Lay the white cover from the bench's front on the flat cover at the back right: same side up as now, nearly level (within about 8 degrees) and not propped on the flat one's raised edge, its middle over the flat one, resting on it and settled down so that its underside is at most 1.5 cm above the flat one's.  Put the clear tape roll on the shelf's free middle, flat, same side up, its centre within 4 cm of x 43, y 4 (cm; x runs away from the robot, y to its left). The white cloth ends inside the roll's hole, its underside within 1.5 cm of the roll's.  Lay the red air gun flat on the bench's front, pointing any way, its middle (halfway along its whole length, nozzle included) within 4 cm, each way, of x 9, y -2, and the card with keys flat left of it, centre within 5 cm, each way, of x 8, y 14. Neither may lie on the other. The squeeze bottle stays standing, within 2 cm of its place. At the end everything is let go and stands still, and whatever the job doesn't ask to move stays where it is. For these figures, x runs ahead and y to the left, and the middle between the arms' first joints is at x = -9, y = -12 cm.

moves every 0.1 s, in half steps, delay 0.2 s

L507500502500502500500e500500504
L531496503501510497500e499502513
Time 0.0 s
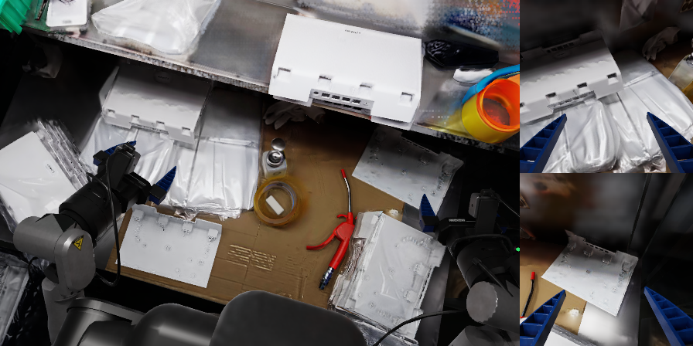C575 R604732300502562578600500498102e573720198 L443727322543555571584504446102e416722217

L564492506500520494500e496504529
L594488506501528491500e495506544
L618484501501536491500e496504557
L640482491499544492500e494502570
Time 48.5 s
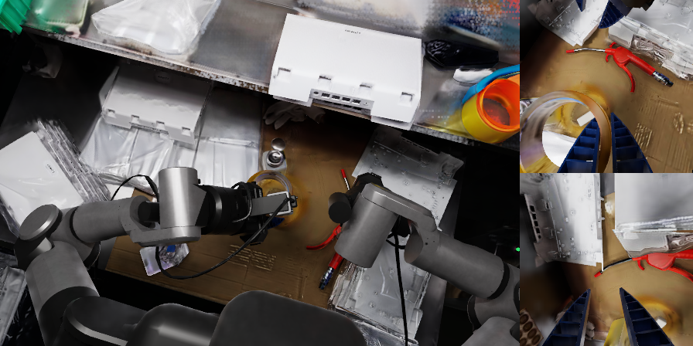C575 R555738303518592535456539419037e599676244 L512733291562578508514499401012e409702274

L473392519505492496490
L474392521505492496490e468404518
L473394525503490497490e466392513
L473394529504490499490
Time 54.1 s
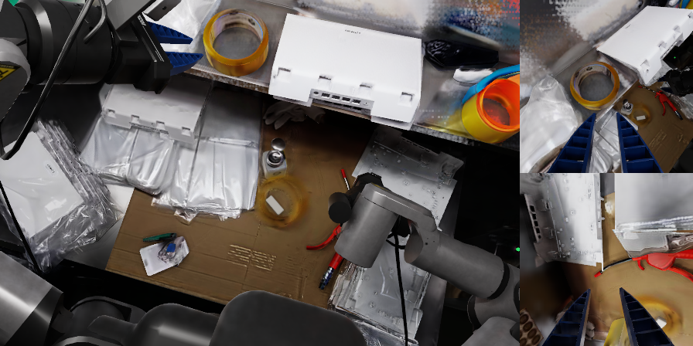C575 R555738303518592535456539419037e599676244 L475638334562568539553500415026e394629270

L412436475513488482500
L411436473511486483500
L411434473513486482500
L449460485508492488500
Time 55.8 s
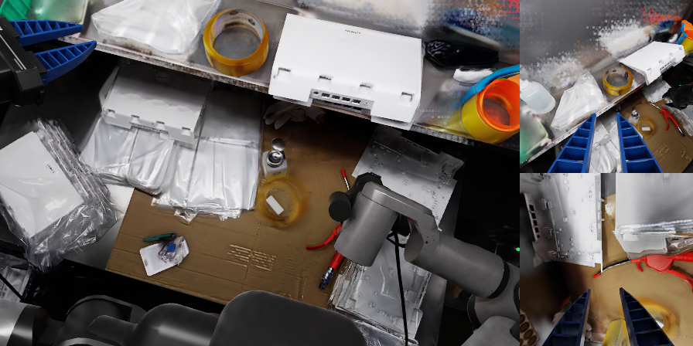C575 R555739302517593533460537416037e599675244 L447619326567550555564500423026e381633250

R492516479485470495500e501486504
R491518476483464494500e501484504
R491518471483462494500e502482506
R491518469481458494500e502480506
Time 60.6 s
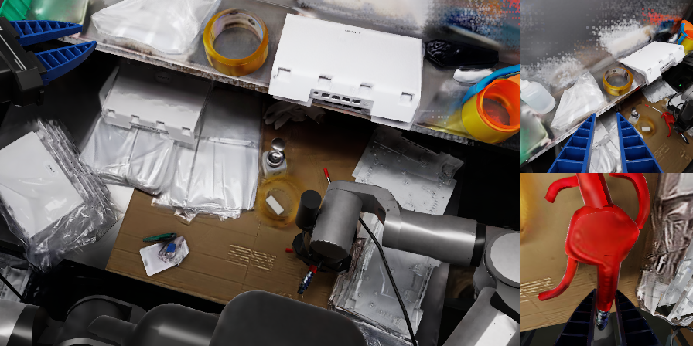C575 R533754263499598479590492457021e589659257 L447619326567550555564500423026e381633250

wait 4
R482502479501486502490
R463504458501470502490
R453506447499464503490
R454506451501464502490
R456506461501462502490
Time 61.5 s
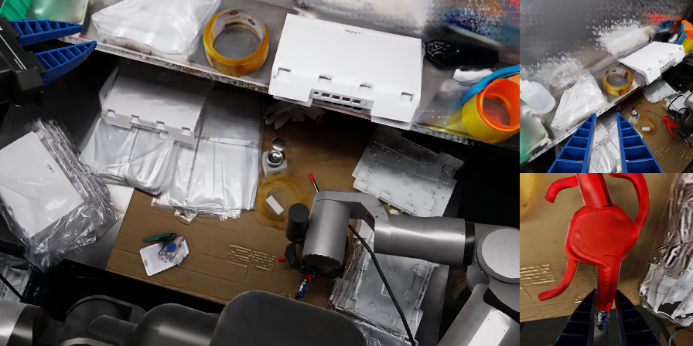C575 R529755259501598480594492467021e587660258 L447619326567550555564500423026e381633250

R455506470499462503490
R456506486499462503490
R458506496501462502490
R459504505501464502490
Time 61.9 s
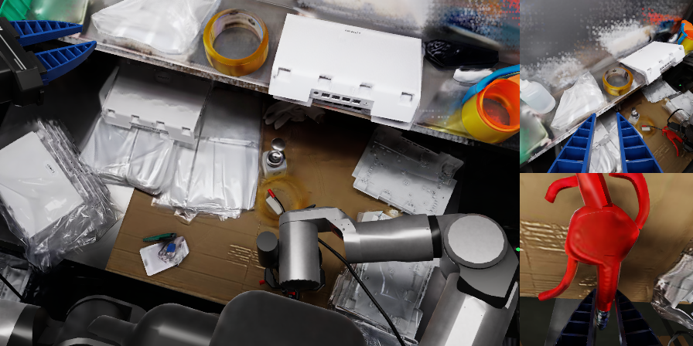C575 R519756251505598480600495496021e576662264 L447619326567550555564500423026e381633250

R458504507501464502490
R459504509501464502490
R456504508499462503490
R459512505499468503490
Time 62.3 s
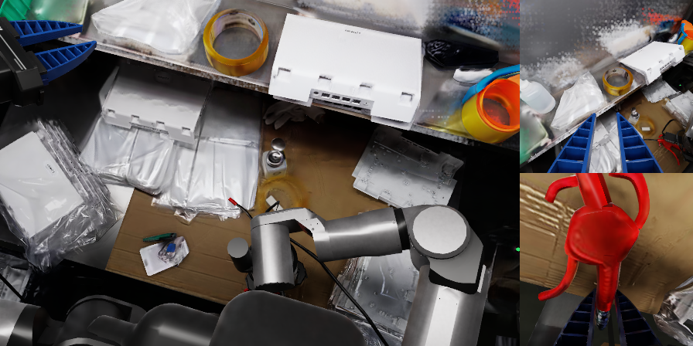C575 R511757252508598483597496524021e566664268 L447619326567550555564500423026e381633250

R465520502501476502490
R479516501500486500490
R487518499498494501490
R490520497
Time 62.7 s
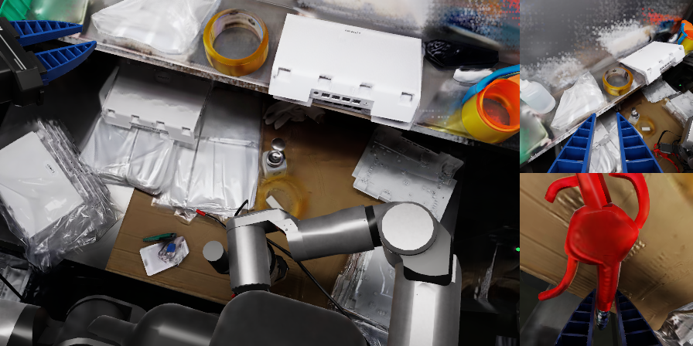C575 R504759254510598485590497543021e556666269 L447619326567550555564500423026e381633250

R491520493
R492518495498498501490
R492516496
R494514496
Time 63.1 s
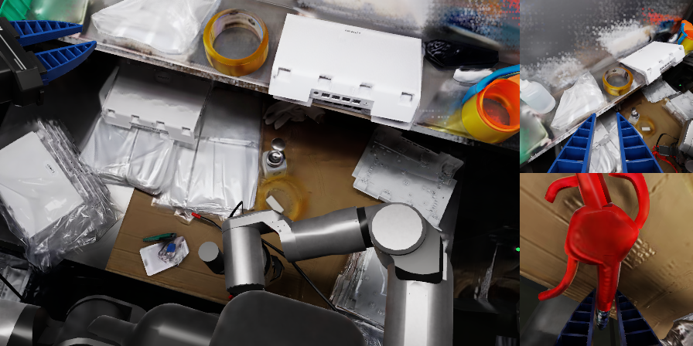C575 R502763253510598484589498545021e554668269 L447619326567550555564500423026e381633250

R494512496500498500490
R494512496
R494510496
R497508497
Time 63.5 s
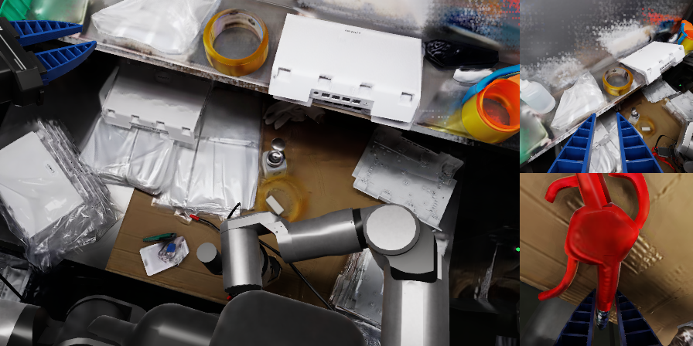C575 R501765253510598484589498546021e553669269 L447619326567550555564500423026e381633250

R497504497
R497502497
hold
hold
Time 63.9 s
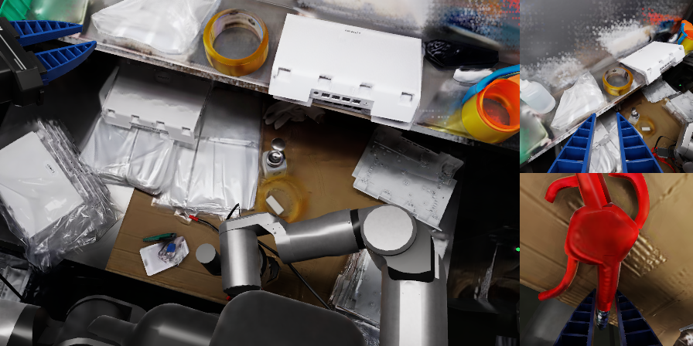C575 R500766253510598484589498546021e552670269 L447619326567550555564500423026e381633250

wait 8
R500500500498498501515
R500500500498498501515
R500500500500500500512
hold
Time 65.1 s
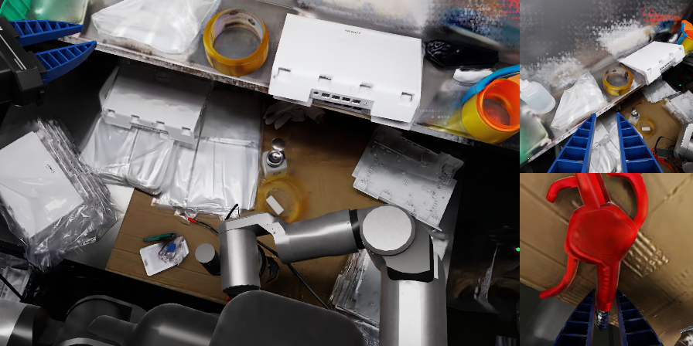C575 R500766253510598484588499547028e552670269 L447619326567550555564500423026e381633250

hold
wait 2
R501458515503500503500
R500414530508500505500
R512406562522498513500
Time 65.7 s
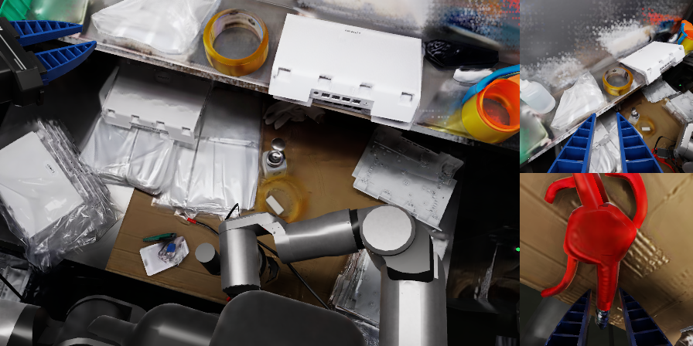C575 R500765253510598484588499547035e553669269 L447619326567550555564500423026e381633250

R523418579530496519500
R521454550519500512500
R507484514506500504500
hold
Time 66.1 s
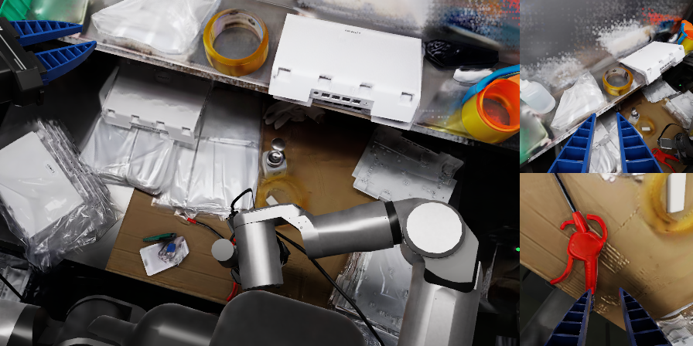C575 R503749264501600498588500548035e562658269 L447619326567550555564500423026e381633250

hold
hold
R495500508501498504500e506506498
R482504526506492515500e525528493
R471510549510488528500e552556480
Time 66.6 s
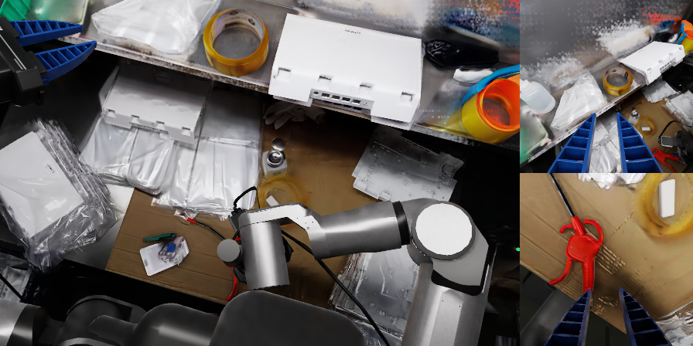C575 R503748265500600499587501549035e565658268 L447619326567550555564500423026e381633250

R475514571517488534500e570580465
R494516588525490533500e581592448
R525520595529494527500e584592433
R557526590532496516500e578584422
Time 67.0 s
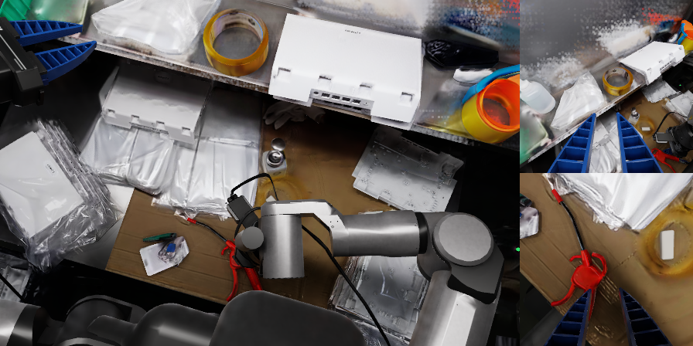C575 R498749279480597511580510559035e575669263 L447619326567550555564500423026e381633250

R578528578530500506500e564570421
R575526553522502501500e547550431
R554520529512502498500e528528455
R522510509e512512481
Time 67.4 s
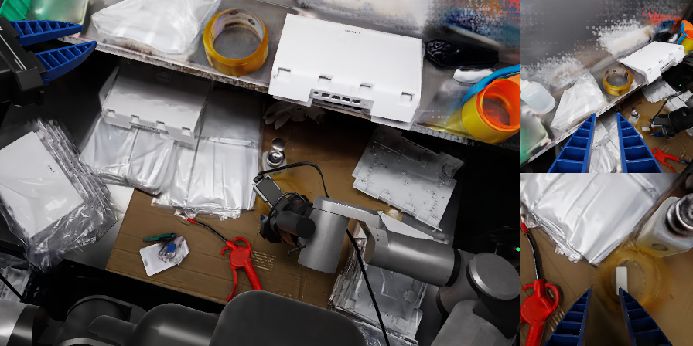C575 R509754298470590532576502565035e589684250 L447619326567550555564500423026e381633250

R505502502
hold
hold
hold
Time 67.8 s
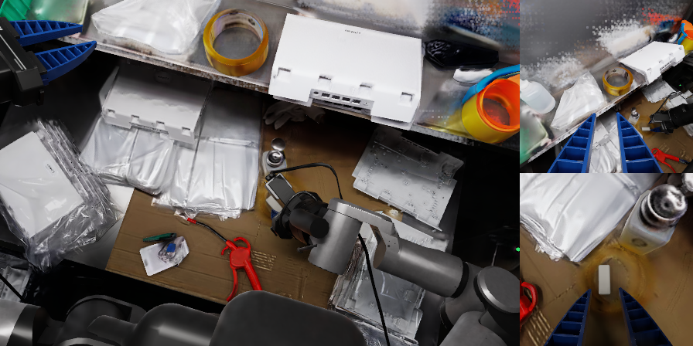C575 R513755300470589536577500564035e591687245 L447619326567550555564500423026e381633250

R498526505
R491552510
R486560507
R485554510
R490530508498500501464
R496512500498500501464
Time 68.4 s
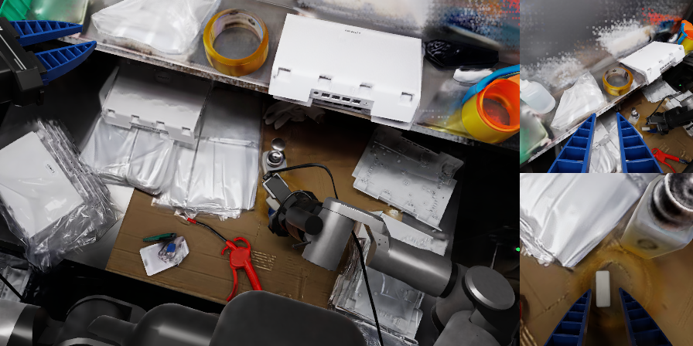C575 R512764303471588536577499564035e589691245 L447619326567550555564500423026e381633250

R497502499501500502479
R499502498500500500489
R500502496500500500489
R501502497500500500489
